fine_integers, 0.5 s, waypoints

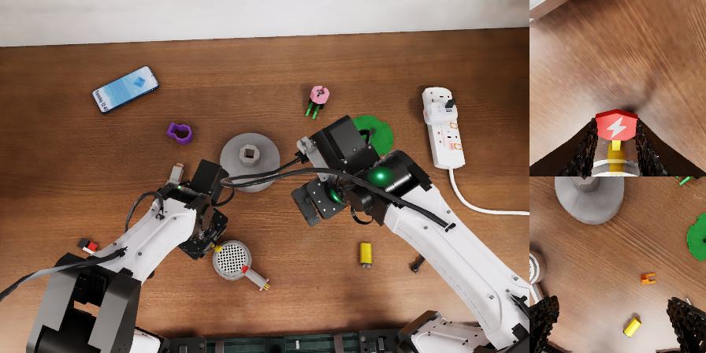R 279 -86 177, 29 18 -94, 51 -86 0, 93. L 230 151 25, 0 0 -100, 76 -65 0, 35. Camera 33 24 906, 35 0 -94, -4 -100 -1
27871,-8584,17678,-28983,-7879,-5071,9340,23000,15063,2530,-28492,-13163,-28,3504

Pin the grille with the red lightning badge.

27856,-8602,17683,-29006,-7849,-5133,9322,22072,13978,2542,-28439,-13254,-27,2222
